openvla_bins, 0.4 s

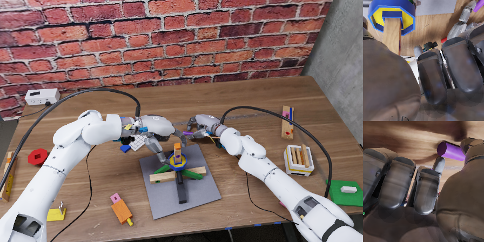R 33 52 1086, -49 52 70, -10 76 -64, 29, tips -57 -146 230, -55 -184 231, -26 -147 132, -5 -150 127, 11 -158 120. L -29 108 844, 20 75 64, 59 -61 53, 73, tips -84 127 218, -83 213 217, -34 149 119, -14 153 120, 4 157 115. Camera 873, 0 -65 -76

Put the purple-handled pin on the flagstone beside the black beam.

126 130 131 129 128 128 0 132 121 125 131 135 126 128 128 128 128 128 128 128 128 128 128 128 128 128 128 128 206 128 128 128 128 128 128 128 128 128 128 128 128 128 128 128
